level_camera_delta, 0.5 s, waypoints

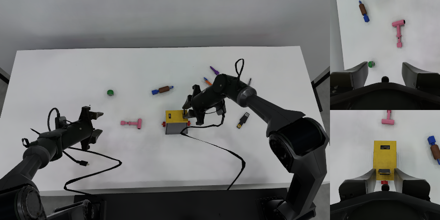R 65 811 323, -49 87 -3, -4 1 100, 29. L -250 784 274, 31 78 55, -11 60 -79, 58. Camera 954, -2 93 38, 100 2 0

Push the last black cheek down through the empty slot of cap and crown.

R515477502501500499501 L500500500500500500501
